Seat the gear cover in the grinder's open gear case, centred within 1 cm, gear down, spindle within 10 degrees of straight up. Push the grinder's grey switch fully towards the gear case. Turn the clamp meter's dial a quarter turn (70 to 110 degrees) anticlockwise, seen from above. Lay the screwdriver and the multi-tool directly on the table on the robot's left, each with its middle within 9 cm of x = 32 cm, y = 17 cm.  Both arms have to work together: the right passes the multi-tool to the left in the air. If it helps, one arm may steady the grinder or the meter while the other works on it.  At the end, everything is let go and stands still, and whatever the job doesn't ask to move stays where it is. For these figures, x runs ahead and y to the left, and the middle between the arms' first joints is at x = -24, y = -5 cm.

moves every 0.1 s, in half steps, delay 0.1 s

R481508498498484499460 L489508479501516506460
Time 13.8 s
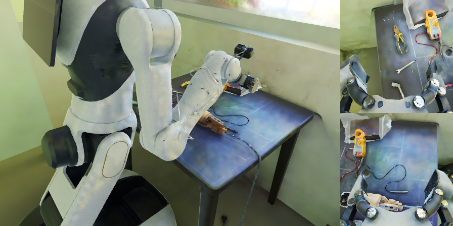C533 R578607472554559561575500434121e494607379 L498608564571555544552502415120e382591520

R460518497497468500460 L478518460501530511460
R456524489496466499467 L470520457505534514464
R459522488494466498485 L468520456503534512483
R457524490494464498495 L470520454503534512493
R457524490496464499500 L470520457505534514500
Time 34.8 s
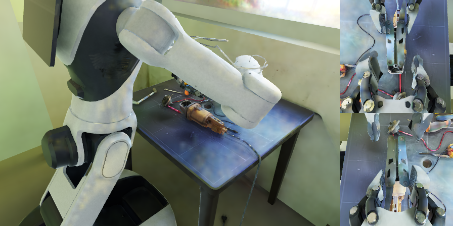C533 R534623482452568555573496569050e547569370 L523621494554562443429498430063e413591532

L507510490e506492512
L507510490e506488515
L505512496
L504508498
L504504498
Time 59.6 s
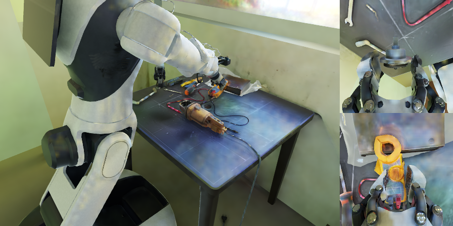C533 R574649548545578543571498429036e518573451 L485633528501600501513501401059e421547560

R500500500501500498494
R500500500501500498494
R500500500500500500488
R500500500500500500488
R500500500500500500491
R501500498498500499495
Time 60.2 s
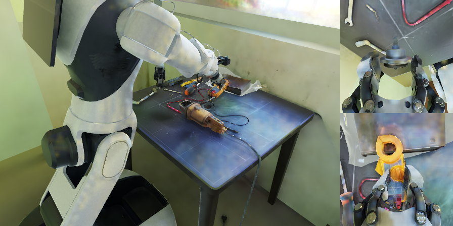C533 R574649548545578544571498429027e519573450 L485633528501600501513501401059e421547560

R501500498498500499495
R501500498500500500495
R500500500494488501505
R496500502488474503500
R497498500487470500500
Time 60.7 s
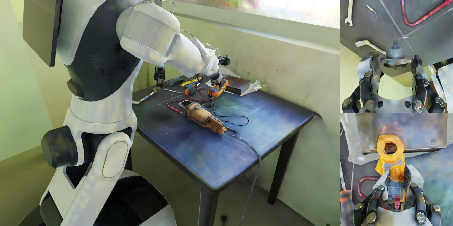C533 R573649549540580544577496437027e520573450 L485633528501600501513501401059e421547560

R498498499490468497500
R500498500492468497500
R500498500494468495500
R500498500495468494500
R501498498496468492500
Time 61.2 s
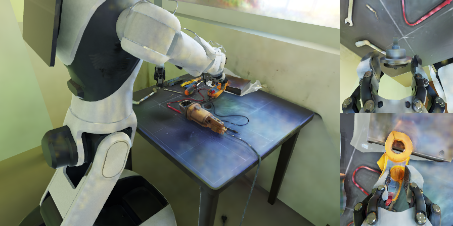C533 R572649549529582549592490463026e524571448 L485633528501600501513501401059e421547560

R501498498496466492500
R502498501498466493500
R503498500500468493500
R503498500504470491500
R503498500509470492500
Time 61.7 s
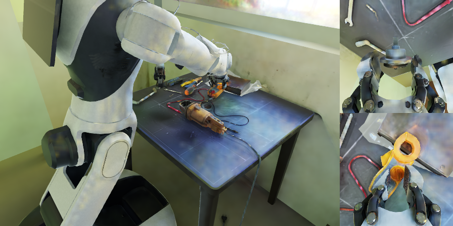C533 R572649550518581556598483492026e527570447 L485633528501600501513501401059e421547560

R500500500512470491500
R500500500506484495500
hold
hold
hold
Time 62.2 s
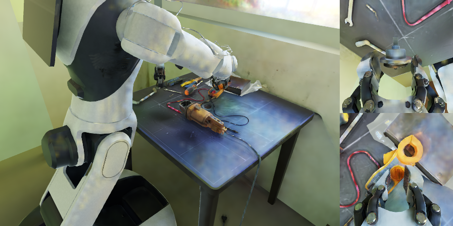C533 R572649550514577562598480503026e530571443 L485633528501600501513501401059e420547560

R498502499500498500514 L511492496495510486490
R498500499500498500514 L523484490491518476490
R498470493500500500510 L520484490491518476490
R495442486 L517486491493516480490
R494430488 L516490492493514482490
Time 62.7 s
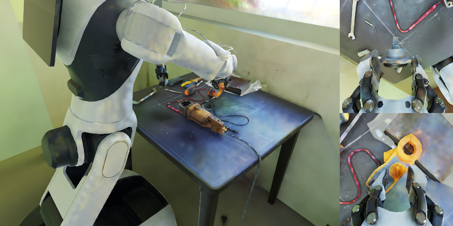C533 R572644548514578561598480503040e535572438 L489630526518598494499494400059e414547560

R480440480502502514500 L522486491493516477490
R470448470499506527500 L524484491491520473490
R465458463499508534500 L524482488491520473490
R464464462499508534500 L524482488491520473490
R465468460499508534500 L524482488489522471490
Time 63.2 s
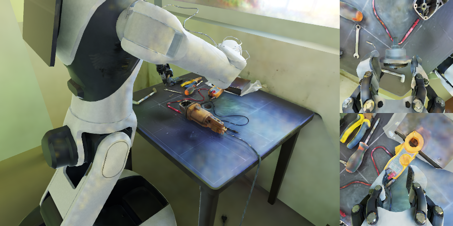C533 R564633539499581559600503498040e544573424 L496627524538590481479489403059e406546560

R463468459498508536500 L524482491489520471490
R464468458496508535500 L525484494489518474490
R465468460497508533500e502522461 L525484494491520473490
R465468460499510534500e498524460 L525484494491520473490
R463468459499510537500 L523484493489520474490
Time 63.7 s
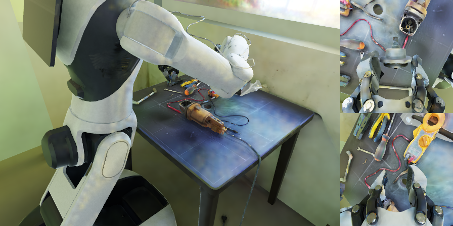C533 R555626528477579557593535489040e546576414 L503623521555575463456488411059e401546560

R464468458498508536500 L526484492491520473490
R466468459497508533500 L526484495489518471490
R466468459497510533500 L526484492488520473490
R464468458496510535500 L526484489489520474490
R464470458496508535500 L529484489491520473490e515530494
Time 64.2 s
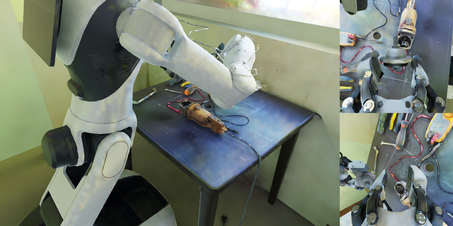C533 R545618517457570557575563479040e545580404 L510618519563556445437494422059e402549559

R466470459497508533500 L527484488489520471490e520534493
R466470459497510533500 L516492495492510484490
R464470458496510535500 L506500499
R464472455496508535500
R468474460498508532500
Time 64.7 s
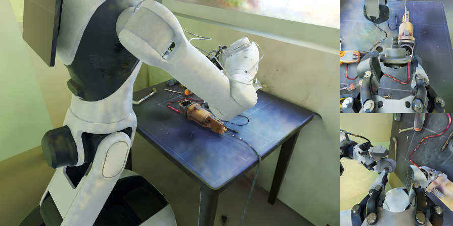C533 R535611506441555559549583471040e543583394 L514617518564546438430499428059e404553559

R481484475498506519500
R478490486499504514500
R474490491499504517500
R480496493499504514500
R488502503
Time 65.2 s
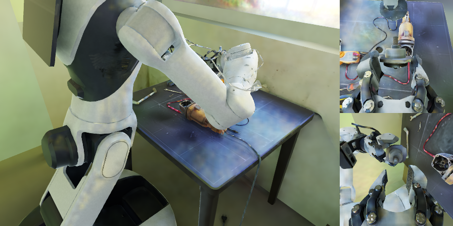C533 R529609502435546560533589468040e540586389 L514617518563545437430499429059e404553559

R488506509
R486506512
R487506510
R490504510
R490506510
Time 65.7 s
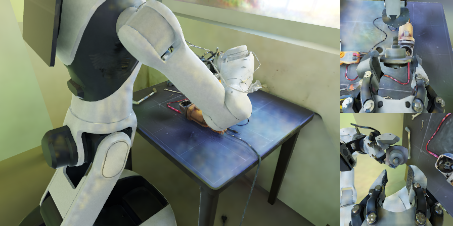C533 R526610504435545561532589468040e539587390 L514617518564545437430499429059e404553559

R490506510
R495504506
hold
hold
hold
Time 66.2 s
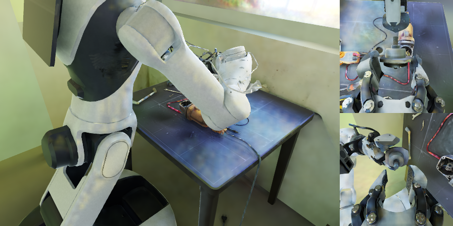C533 R525611506435545561532589468040e539588391 L514617518564545437430499429059e404553559

hold
R486508512501500498520
R476514522498498499520
R475512516499496502512
R483508515
R486508515
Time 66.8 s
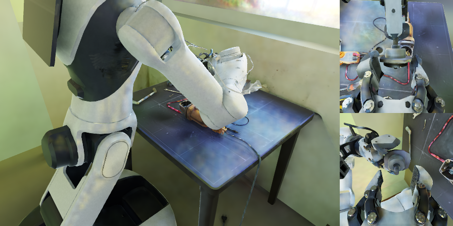C533 R521613509434546560533589468059e538589394 L514617518564545437430499429059e404553559

R486508515
R491506508
R492506507
R493506510
R491506508
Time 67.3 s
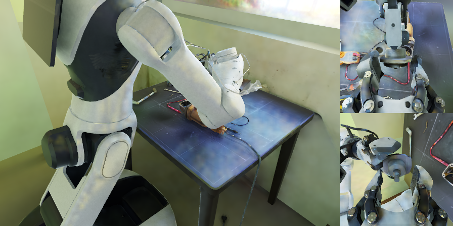C533 R518615512434546560533589468059e537590396 L514617518564545437430499429059e404553559

R491506508
R492506507
R495504504
hold
hold
